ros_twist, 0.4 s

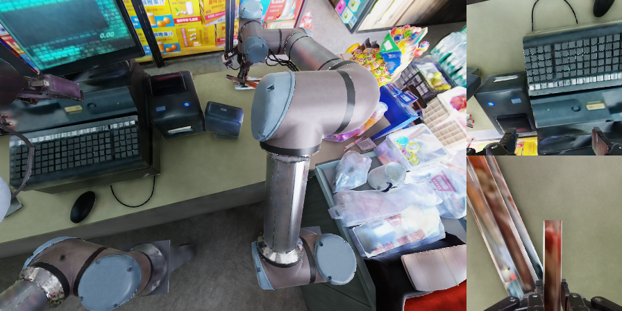R 747 -134 67, 0 0 -100, -91 41 0, 22. L 377 331 421, 48 -1 -88, 1 100 -1, 87. Camera 77 2 761, 38 -7 -92, -9 -100 4

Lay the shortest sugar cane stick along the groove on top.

right_twist: {linear: {x: 0.062, y: -0.171, z: -0.003}, angular: {x: 0.00, y: 0.00, z: 0.54}}
right_gripper: {position: 0.000}
left_twist: {linear: {x: 0.000, y: 0.000, z: 0.000}, angular: {x: 0.00, y: 0.00, z: 0.00}}
left_gripper: {position: 0.087}
